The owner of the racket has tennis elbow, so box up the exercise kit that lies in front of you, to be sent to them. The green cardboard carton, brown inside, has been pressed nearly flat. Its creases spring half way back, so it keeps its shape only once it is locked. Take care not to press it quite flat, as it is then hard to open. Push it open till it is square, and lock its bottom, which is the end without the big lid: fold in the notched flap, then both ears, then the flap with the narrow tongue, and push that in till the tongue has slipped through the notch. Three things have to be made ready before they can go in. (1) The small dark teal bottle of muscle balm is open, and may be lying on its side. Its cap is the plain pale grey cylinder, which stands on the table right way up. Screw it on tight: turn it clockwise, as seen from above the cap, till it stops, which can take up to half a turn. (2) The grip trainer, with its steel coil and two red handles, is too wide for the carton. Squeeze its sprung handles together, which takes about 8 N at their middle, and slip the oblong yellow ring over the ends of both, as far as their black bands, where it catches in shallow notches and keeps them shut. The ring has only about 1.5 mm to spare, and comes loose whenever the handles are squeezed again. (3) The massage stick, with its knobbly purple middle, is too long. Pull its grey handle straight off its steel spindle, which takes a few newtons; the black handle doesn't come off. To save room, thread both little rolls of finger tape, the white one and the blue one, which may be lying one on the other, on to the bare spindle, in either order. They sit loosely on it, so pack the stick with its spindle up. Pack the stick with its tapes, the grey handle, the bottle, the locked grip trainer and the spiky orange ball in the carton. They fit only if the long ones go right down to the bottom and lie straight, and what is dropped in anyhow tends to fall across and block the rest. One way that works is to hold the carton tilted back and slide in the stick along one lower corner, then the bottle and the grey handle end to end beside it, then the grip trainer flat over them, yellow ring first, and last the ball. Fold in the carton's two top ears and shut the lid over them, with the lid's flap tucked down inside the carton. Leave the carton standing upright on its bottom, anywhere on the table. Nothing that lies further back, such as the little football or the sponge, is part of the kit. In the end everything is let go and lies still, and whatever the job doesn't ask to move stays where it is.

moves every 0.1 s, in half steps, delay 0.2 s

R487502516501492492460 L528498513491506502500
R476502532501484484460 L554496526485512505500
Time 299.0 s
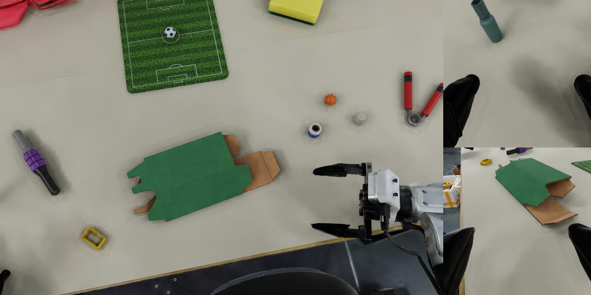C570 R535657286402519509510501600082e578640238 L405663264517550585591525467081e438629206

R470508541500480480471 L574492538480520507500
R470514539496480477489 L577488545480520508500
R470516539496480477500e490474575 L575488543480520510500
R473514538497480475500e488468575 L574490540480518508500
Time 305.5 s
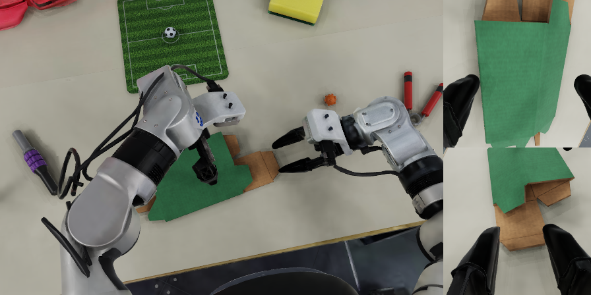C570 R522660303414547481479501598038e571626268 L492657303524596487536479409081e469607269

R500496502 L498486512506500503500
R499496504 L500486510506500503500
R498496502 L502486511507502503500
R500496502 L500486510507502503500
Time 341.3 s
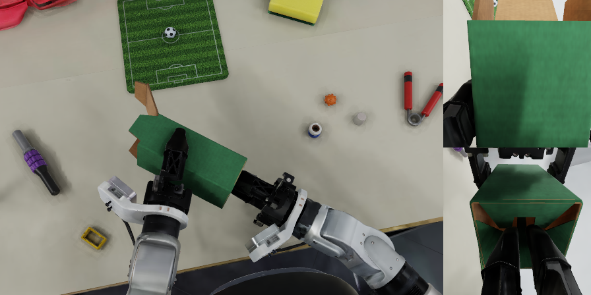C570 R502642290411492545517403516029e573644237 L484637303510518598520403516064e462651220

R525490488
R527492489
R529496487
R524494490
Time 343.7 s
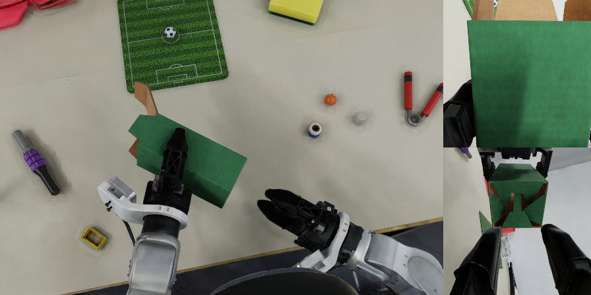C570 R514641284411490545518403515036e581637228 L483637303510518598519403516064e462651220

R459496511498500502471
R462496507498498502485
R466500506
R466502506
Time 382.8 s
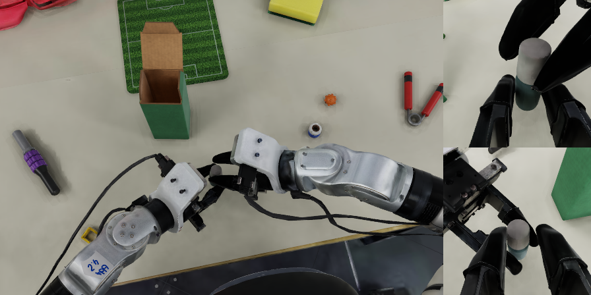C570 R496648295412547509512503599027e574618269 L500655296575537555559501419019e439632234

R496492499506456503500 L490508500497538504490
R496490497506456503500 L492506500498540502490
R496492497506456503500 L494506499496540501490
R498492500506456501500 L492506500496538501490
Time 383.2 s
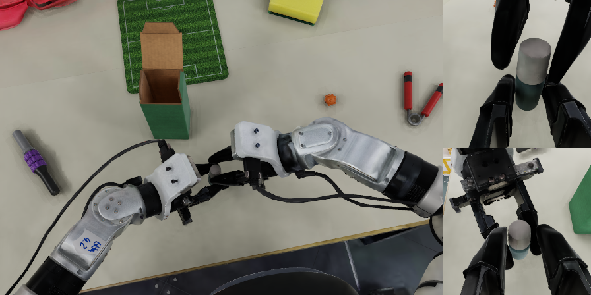C570 R495648294412546486486502599027e570618272 L500656295586538534537501407019e440630239

R498492500506456501500 L490504500496538501490
R500492500506456501500 L490504500498538502490
R502492500506454501500 L488504500498538502490
R502494500506470501500 L489502502498524502490
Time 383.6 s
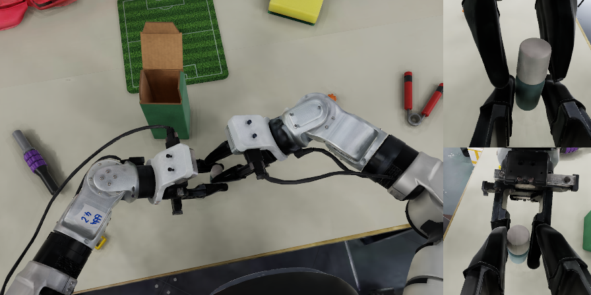C570 R495648294418547468464502593027e564619276 L500656294591538513515500401019e444630245

R504496503504486501500 L489502504498508502490
R502494500504494503500 L491500502
R498492500504496503500 L495496505
R496490497504494503500 L495496505
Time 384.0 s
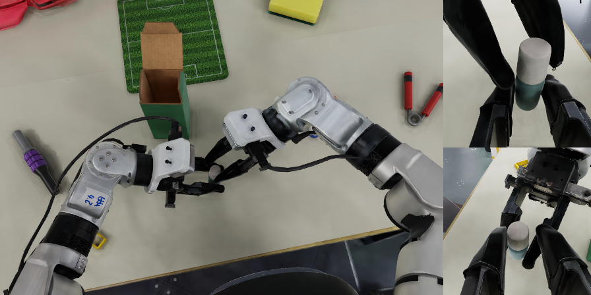C570 R495648294423547457451501587027e559619278 L500657294592539500500499400019e447629250

R494492497504494503500 L495496505
R494492497504494503500 L495496505
R494490497504496503500 L495496505
R494490497 L495496505
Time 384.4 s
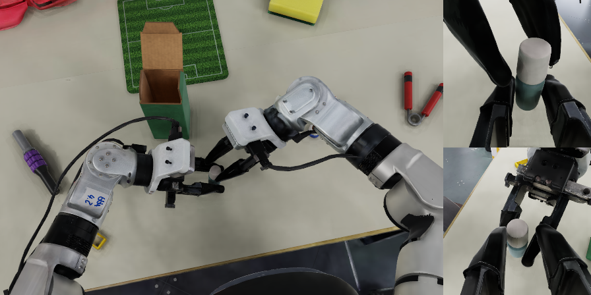C570 R496648295423547456451501587027e559619278 L500657294592539500500499400019e447629250

R494490497 L495496505
R496490497 L495498503
R496490497502496502500 L497498504
R496490497502496502500
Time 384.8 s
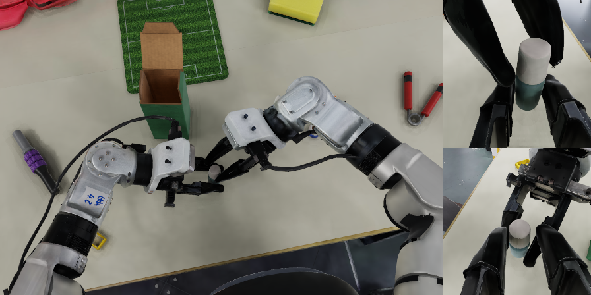C570 R496648294424547456451501587027e559619278 L499656294592539500501499400019e447629250

R496490497504496503500
R494490497504496503500
R494490497504494503500
R494490497502494502500
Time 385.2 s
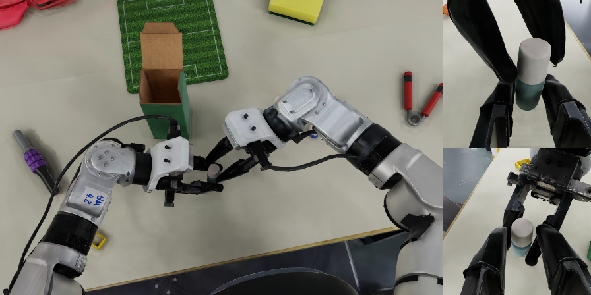C570 R496648294424547456451501587027e559619278 L499656294592539501501499400019e447629250

R496490499504496503500
R494490499503496505500
R494490499503496505500
R494488497504496503500
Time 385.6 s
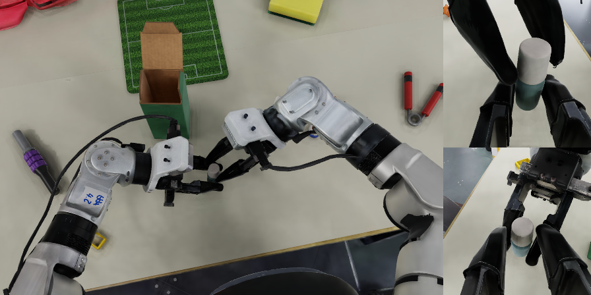C570 R496648294424547456451502587027e559619278 L499656294592539501501499400019e447629250

R494490497504496503500
R494490497504494503500
R494490497503494505500
R494490499504496503500
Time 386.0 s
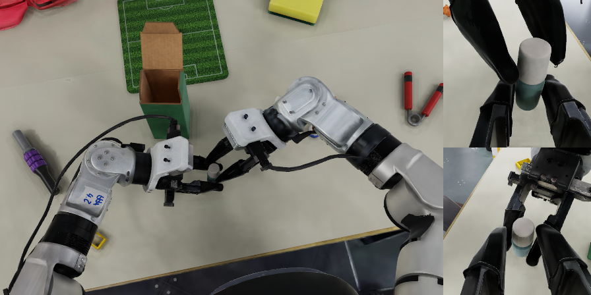C570 R496648294424547456451501587027e559619278 L499656294592539501501499400019e447629250

R494490497504496503500
R494490497
R496490497504494503473
R496490497504496503473
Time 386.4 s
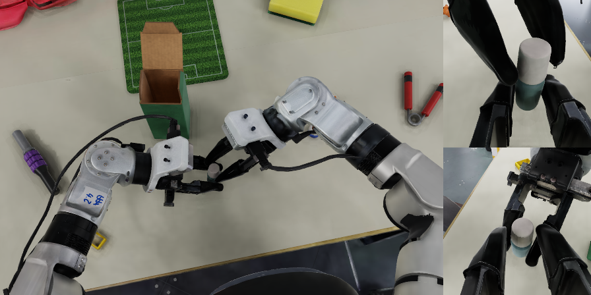C570 R496648294424547456451501587027e559619278 L499656294592539501501499400019e447629250

R496490499504496503483
R496490499504496503483
R496490499502496502483
R496490499
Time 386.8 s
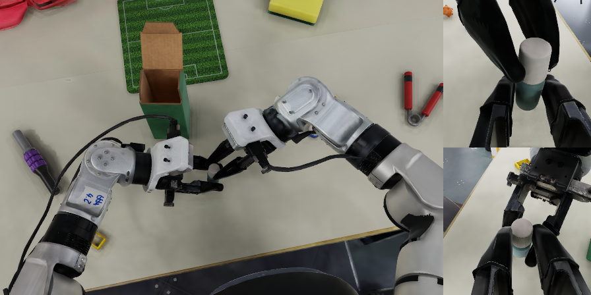C570 R496648294423547456451501587018e559619278 L499656294592539500501499400019e447629250

R496490499
R496490499504510503490 L498500502500486500490
R496490499501524504490 L498500502502472500490
R494490497499534504490 L500498500502462498490
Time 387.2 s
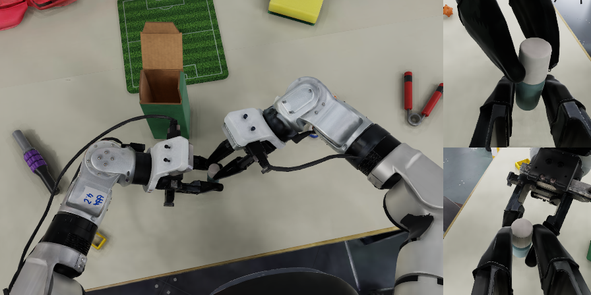C570 R496648295423548458452501588018e560619277 L499656295592539503503499400019e446629249

R500500500500500500490 L500500500500500500490
R500500500500500500490 L500500500500500500490
R501502506 L495504503
R501500494 L503500493
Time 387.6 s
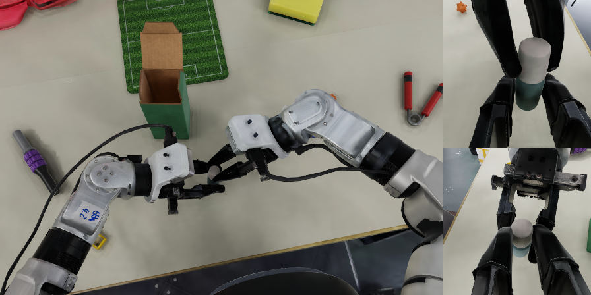C570 R495648294419547465462501592018e564619276 L499656294592539512513499401019e443630245

hold
hold
R497492504502506502490 L497496504500492498490
R495486505501512504490 L497494506500484498490
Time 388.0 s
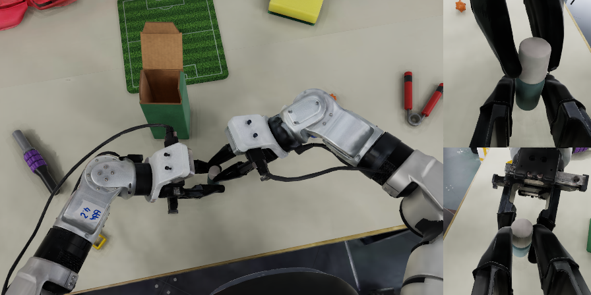C570 R496649294419547465461501592018e564619276 L499657294591539512513499401019e443630245

R495484503501512504490 L497492506500484498490
R495486505501516504490 L497494506500482500490
R495490505501518504490 L497498506500480500490
R495492503499518504490 L497500506500478500490
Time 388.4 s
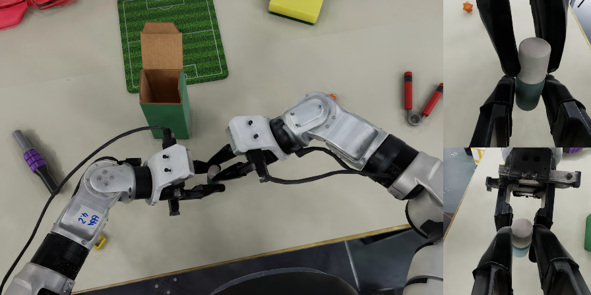C570 R495648294417547470467501594018e566619275 L499656294591538519520499402019e442630243

R497492506500520502490 L497500506502478500490
R497492506502514502490 L497500506502486500490
R495492503502506502490 L497500504500492500490
R497492506 L497500504
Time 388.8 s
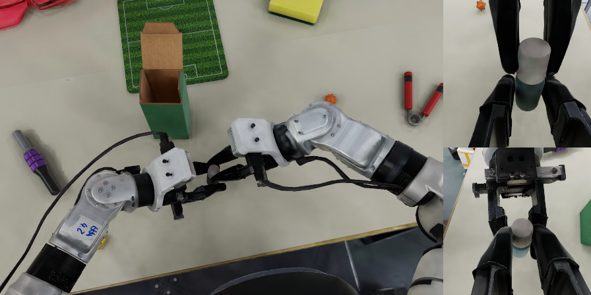C570 R495648294414546478476502597018e568619274 L499656294588538527530499405020e441630241

R497492504
R497492504
R497492504
R497492504
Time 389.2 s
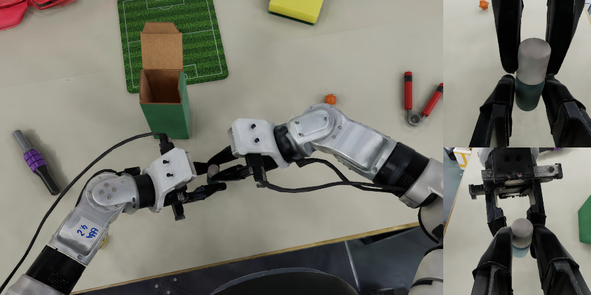C570 R495648294414547479478502597018e568618273 L499656295588538529531499405020e441630240

R497492504
R497492504
R497492504
R497494504
R498494502
R498494502
R498496502
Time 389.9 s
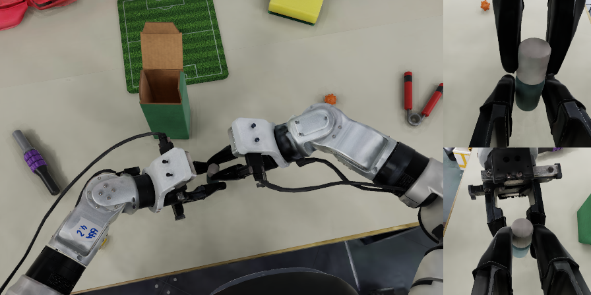C570 R495647294414546480478501598018e568618273 L499655295588538530532500405020e441630240

R498496502
R498496502
R498496502
R498496502
R498496502
R500496500
R500496500
R500496500
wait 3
L500502500500500500540
L500502500500500500540
L502500498500502500534
R497500495 L502498498502502500515
L502498498
L504496499
